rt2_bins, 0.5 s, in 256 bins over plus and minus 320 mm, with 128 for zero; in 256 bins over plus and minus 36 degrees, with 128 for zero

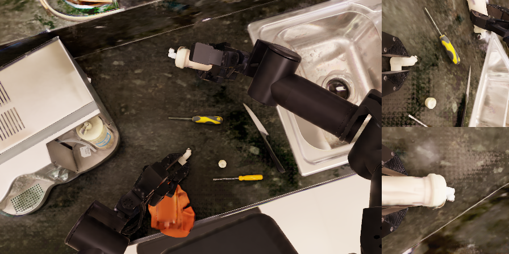R 567 -144 31, 46 31 -83, 83 -48 27, 50. L 307 -4 22, 38 -68 -62, -88 -48 0, 22. Camera 167 12 1148, 20 -6 -98, -29 -96 0

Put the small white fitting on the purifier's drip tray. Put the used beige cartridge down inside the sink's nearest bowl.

0 124 126 140 127 129 126 233 127 132 136 129 129 134 255
